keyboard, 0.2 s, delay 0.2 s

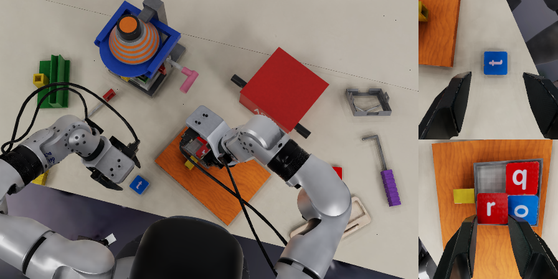R 3 859 176, -35 93 7, 65 18 74, 29. L -164 864 134, 47 81 -34, -60 1 -80, 52. Camera 911, 0 97 23, 100 0 0

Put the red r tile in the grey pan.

R> d1 w2 z15
